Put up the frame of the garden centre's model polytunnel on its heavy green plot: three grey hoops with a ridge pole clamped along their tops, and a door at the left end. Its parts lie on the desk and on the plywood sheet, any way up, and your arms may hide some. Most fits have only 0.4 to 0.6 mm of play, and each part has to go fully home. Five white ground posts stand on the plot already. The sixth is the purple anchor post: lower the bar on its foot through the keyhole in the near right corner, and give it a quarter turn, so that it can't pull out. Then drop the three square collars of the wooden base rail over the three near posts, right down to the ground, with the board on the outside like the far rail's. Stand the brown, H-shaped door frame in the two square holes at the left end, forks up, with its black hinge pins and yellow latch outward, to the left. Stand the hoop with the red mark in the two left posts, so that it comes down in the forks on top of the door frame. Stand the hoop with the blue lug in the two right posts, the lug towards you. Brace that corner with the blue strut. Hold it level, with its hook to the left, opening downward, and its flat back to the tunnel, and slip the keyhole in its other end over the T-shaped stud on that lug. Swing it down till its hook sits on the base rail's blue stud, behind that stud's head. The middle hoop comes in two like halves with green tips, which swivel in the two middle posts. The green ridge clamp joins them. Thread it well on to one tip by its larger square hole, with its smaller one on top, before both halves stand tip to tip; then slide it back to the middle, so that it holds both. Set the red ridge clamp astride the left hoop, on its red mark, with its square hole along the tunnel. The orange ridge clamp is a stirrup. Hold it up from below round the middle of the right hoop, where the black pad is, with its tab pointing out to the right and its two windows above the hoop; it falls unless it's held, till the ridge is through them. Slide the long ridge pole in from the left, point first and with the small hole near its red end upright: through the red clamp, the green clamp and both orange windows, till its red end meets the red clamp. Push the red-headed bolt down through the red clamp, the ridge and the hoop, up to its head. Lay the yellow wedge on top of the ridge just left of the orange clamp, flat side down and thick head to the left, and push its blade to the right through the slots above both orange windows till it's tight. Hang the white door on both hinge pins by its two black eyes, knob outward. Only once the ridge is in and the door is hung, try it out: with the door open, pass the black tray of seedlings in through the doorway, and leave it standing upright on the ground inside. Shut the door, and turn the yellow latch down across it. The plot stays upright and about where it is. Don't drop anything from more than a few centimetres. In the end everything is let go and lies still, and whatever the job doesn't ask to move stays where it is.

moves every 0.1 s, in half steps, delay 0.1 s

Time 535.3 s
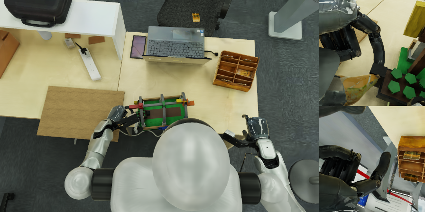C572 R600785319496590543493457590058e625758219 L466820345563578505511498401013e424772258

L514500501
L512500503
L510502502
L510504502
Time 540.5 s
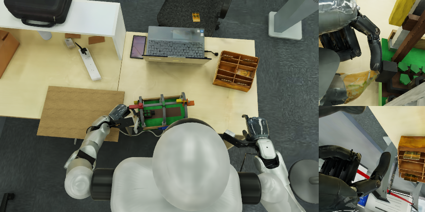C572 R600785319496590543493457590058e625758219 L469821344573568490484503401002e418767274

L507498503
L511498500
L513500501
L515500500
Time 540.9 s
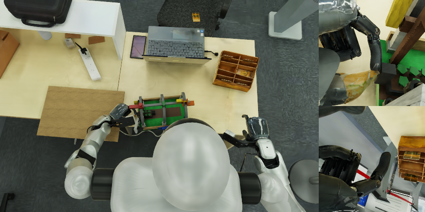C572 R600785319496590543493457590058e625758219 L470821345573568491484503401002e418767274

L511500500
L511500500e495496507
L513500501e494496509
L509500504
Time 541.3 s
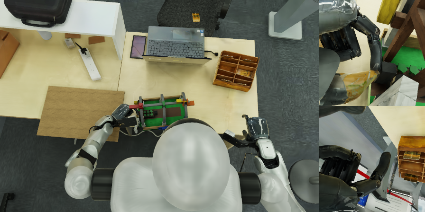C572 R600785319496590543493457590058e625758219 L473821345573568490484503401002e419767275

L505500504
L507500503
L510500502
L514500501
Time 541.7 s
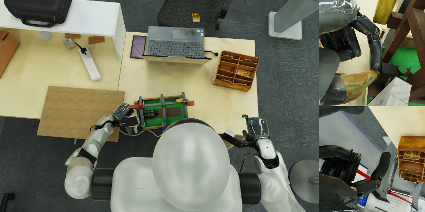C572 R600785319496590543493457590058e625758219 L474821345573568490484503401002e419767275

L511500500
L511500500
L513500501
L514500501
